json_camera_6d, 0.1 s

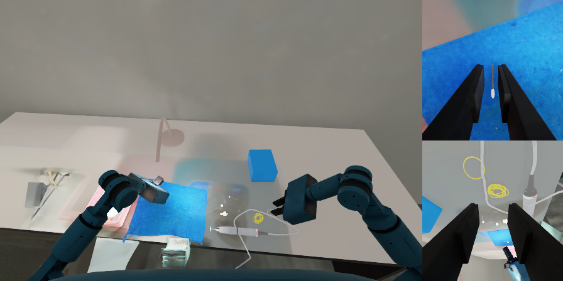R 232 240 713, -43 51 75, -39 64 -66, 29. L -200 214 828, 28 35 89, 83 38 -41, 14. Base. Camera 770, -1 -73 -69
{"right": {"position": [0.232, 0.240, 0.713], "rotation": [0.817, 0.571, 0.076, -0.388, 0.643, -0.661], "gripper": 0.029}, "left": {"position": [-0.200, 0.214, 0.828], "rotation": [0.487, -0.855, 0.181, 0.827, 0.384, -0.412], "gripper": 0.014}, "base": [0.000, 0.000, 0.000]}

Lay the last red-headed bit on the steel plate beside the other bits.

{"right": {"position": [0.232, 0.240, 0.713], "rotation": [0.817, 0.571, 0.076, -0.388, 0.643, -0.661], "gripper": 0.029}, "left": {"position": [-0.202, 0.217, 0.828], "rotation": [0.486, -0.854, 0.186, 0.828, 0.383, -0.410], "gripper": 0.013}, "base": [0.000, 0.000, 0.001]}
